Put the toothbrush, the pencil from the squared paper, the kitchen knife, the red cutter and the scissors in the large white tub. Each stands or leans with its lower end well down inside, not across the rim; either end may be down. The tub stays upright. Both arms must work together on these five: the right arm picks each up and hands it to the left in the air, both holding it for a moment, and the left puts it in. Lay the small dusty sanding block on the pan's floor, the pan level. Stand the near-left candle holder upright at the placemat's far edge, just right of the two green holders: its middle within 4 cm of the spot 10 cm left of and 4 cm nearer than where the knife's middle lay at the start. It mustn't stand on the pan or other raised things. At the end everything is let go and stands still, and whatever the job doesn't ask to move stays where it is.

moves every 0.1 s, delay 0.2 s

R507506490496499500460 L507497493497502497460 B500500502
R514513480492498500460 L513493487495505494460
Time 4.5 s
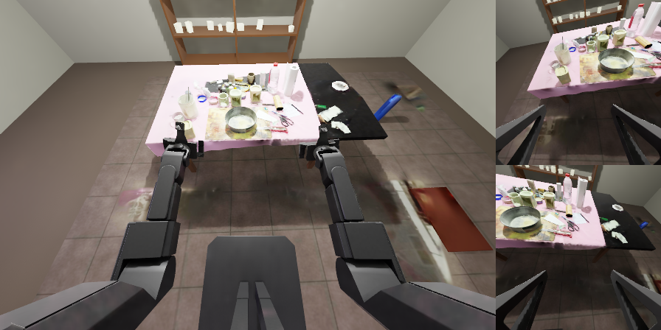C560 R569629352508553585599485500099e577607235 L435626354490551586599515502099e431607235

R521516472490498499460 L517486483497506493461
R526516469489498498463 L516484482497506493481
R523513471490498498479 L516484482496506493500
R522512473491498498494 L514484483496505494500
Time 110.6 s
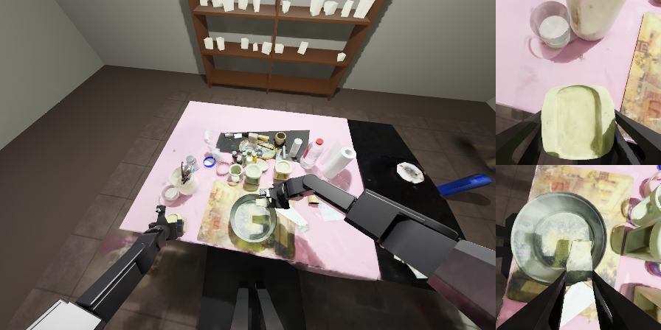C560 R521668296452588495496504600039e599590261 L416678277495589546599500511080e399586199

R461493474499499504490
R469493477499498504490
R475502481499499503490
R476510484
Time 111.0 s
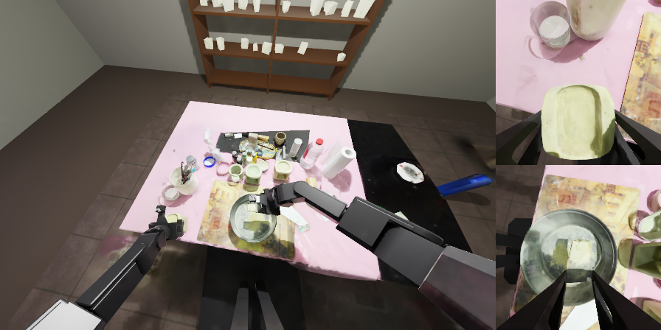C560 R511668290452588494496504600039e594594258 L416678277495589546599500511080e399586200

R472516478
R482528479
R497535489
R507537496499501497490
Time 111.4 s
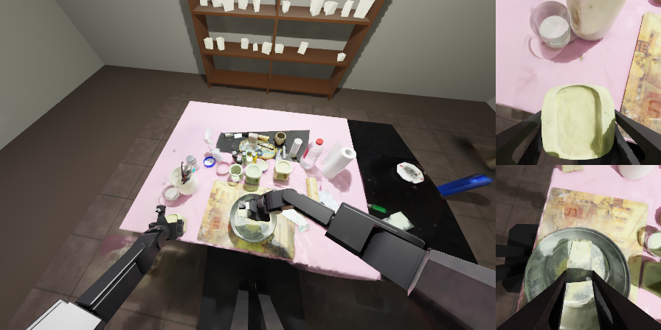C560 R502670286449586495496503600039e588598256 L416678277495589546599500511080e399586200

R506529497499500497490
R503521498
R501516502
R503514503
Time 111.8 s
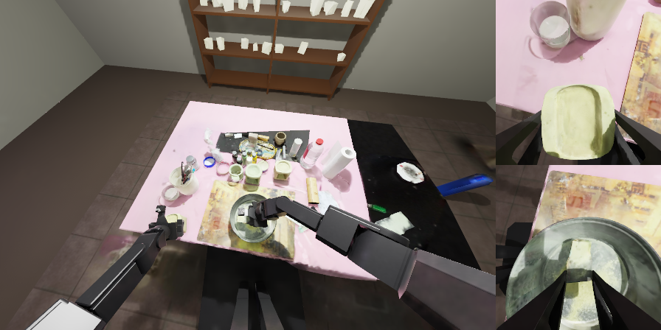C560 R500683282449586494495505600039e582600257 L416678277495589546599500511080e399586200

R503512502
R502510501
R502507501
R501506501
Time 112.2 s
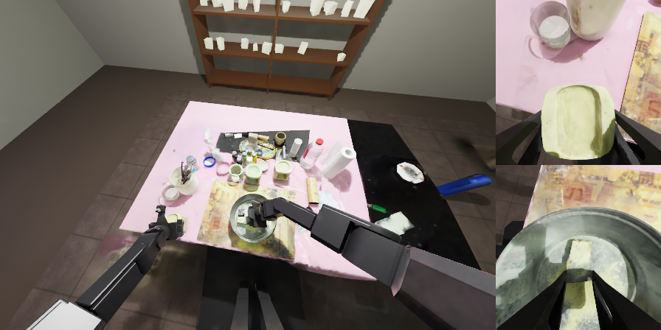C560 R500689282450586493495505600039e579600258 L416678277495589546599500511080e399586200

R502507502
R501507502
R501505502
R501502502
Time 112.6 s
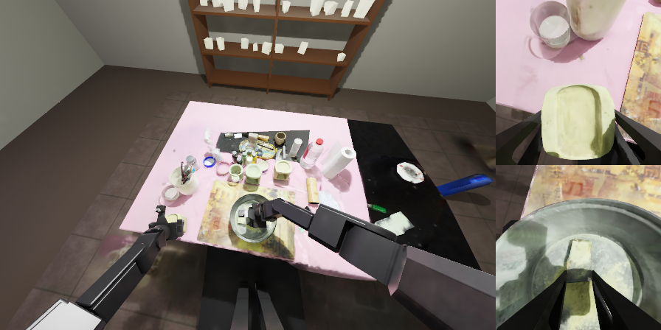C560 R500691282450586493495505600039e577600259 L416678277495589546599500511080e399586200

R501500502
R501500502
R501500502
R501500502
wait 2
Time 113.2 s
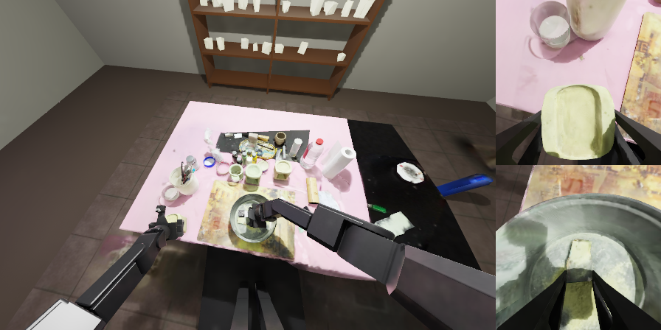C560 R500692282450586493495505600039e576600259 L416678277495589546599500511080e399586200

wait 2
R500500499500500500514 L500495499
R500500500500500500514 L500489499
R500500499500500500513 L502476500501502500490
R500500500500500500505 L502463502502503500490
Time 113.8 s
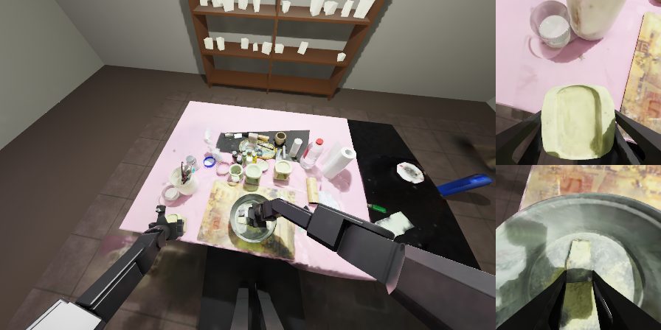C560 R501692282450586494495505600043e576600260 L417678277495589545599500512080e399586199

R500486500 L500447511505506501490
R500473499 L498436522508507501490
R497452501500501503500 L515438530509508501490
R500444499500501503500 L533447531507509500490
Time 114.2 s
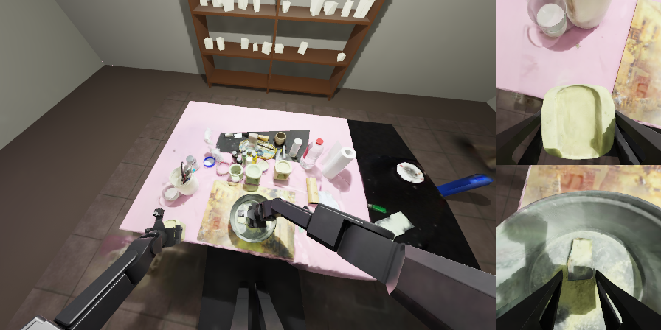C560 R501690283453588493494505600051e577600259 L418670271497592539600499508080e396581195

R503448498501500504500 L545465530507509498490
R505456498502500505500 L546477530508508498490
R511462498501500503500 L539484528507504499490e518521510
R510474496 L531486522506503498490e516517506
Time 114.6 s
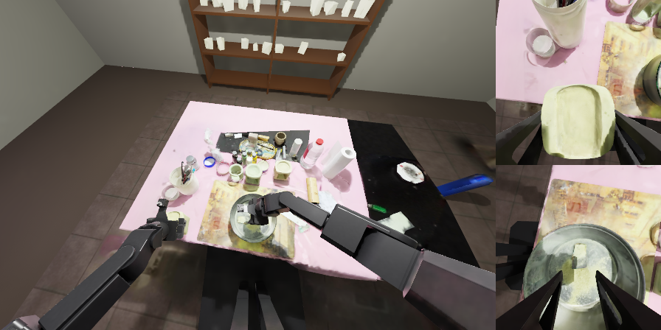C560 R501673283452588494495505600051e586599256 L428658276500591541600501497080e393579197

R516481498 L534486520505503497490
R526484496500500500500 L534485522505504499490
R537485497 L542484529507504498490
R526488497501501500500 L533484525507503497490
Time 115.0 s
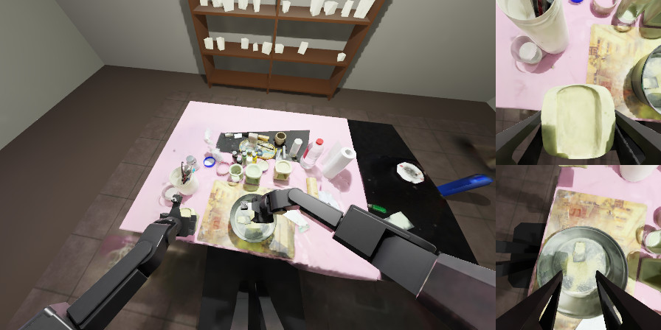C560 R506664283452587494495504600051e593597254 L438658279502592540600502492080e398585201

R524489496501501500500 L532486520505503497490
R528490494 L532487520505503499490
R538491496500500499500 L541485527507504498490
R529494498 L533487522505503498490
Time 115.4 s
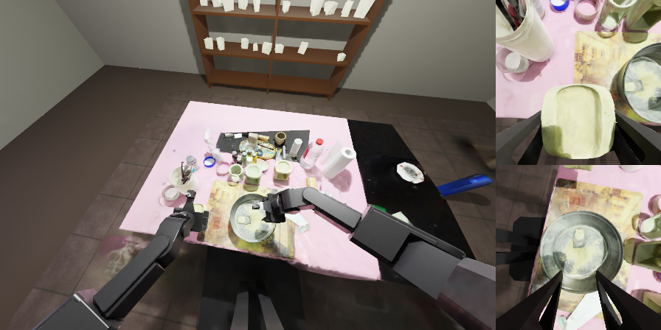C560 R517661283453588495495503600051e602593251 L450657284504591540599501487080e404591205

R524492496500500500500 L528489519504502499490
R527490494500500500500 L529490520504503500490
R538490495 L539489525505504498490
R529493496 L532487522506502497490
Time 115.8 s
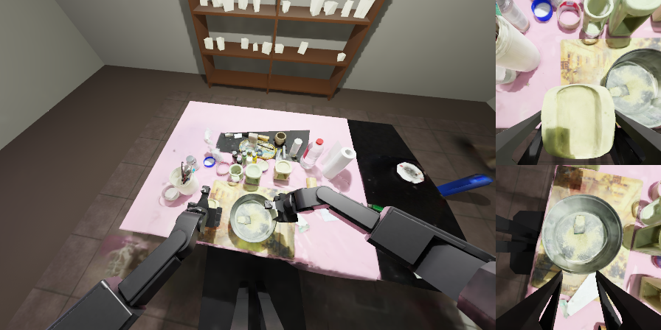C560 R528659284455589496495502600051e609588249 L462657288506591541598501482080e410597210

R525492496500500499500 L530488520505502498490
R527490495 L531490519504503500490
R536490495500500499500e522482486 L540488524504504498490
R530494497e517486488 L532486521505503497490
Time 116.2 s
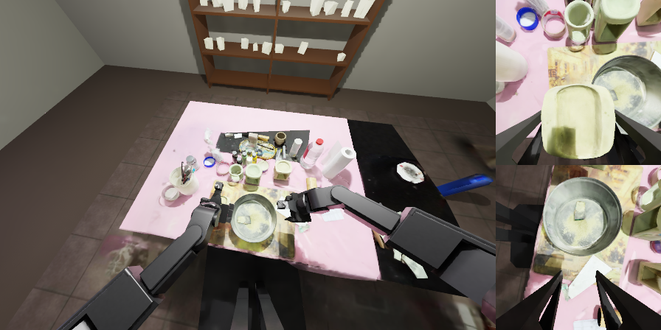C560 R539658283457590496495502600051e617582247 L473657291508591541597501478080e417601216

R524493496 L530487521505502498490e523509512
R528491496501499499500 L531490520504503500490e526509513
R541492496501500496500 L542488523504503498490
R529493496 L532485522506502497490
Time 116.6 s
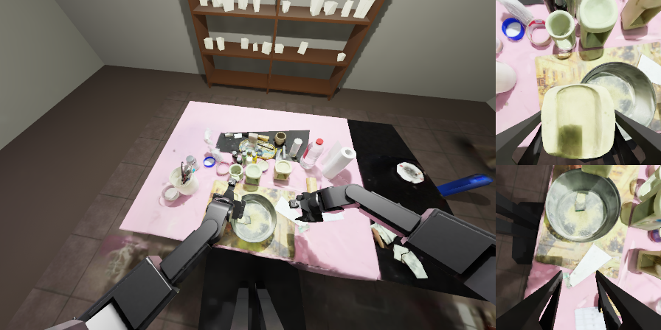C560 R549656283457590496496502600051e622577244 L484657295510591540596501473080e425604221

R525493496 L531486521505503497490
R528492495501499499500 L531489520504503499490
R540492497501500496500 L541487523504504499490
R529493496 L535484520504503497490
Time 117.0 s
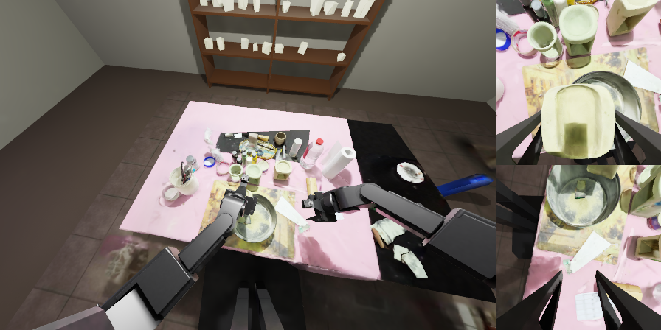C560 R561654283459591497496501600051e628571243 L495658299512591540595501469080e433607226

R527494497 L533485522505502497490
R532493496500499499500 L531489524504502498490
R546493496500500495500 L539488527504502498490
R548494497500501495500 L542485529505501498490
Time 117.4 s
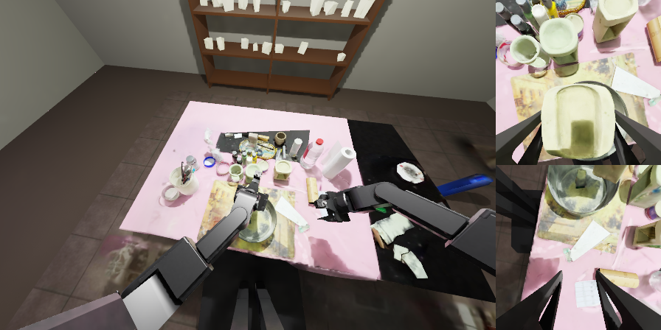C560 R571652283460592498495500600051e633564241 L507658303514591539593500464080e442608233

R545495496500501496500 L540485529505501498490
R544495496500501496500 L536488527504500498490
R530496496499501497500 L534494528504499498490
R516498497 L536499529504500498490
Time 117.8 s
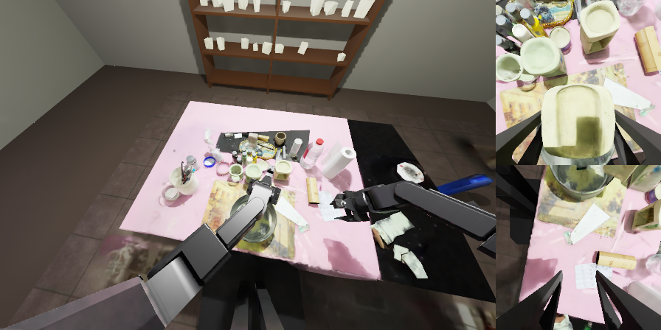C560 R586650283463593499495499600051e637556239 L520658310516591539593500462080e453608241

R504498497 L529497523503500498490e522491527
R503498498 L516503516503499498490e511493521
R503498498 L507508513505501499490
R503498498 L503513509
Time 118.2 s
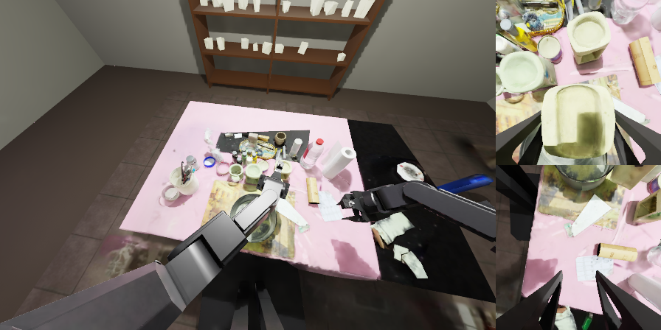C560 R591650283465594499495499600051e639553239 L529662316516590540593500462080e462606249

R503499498 L506502509
R503499497 L510496511503499498490
R502499498 L513494513504499497490
L513495512503499497490e506494514
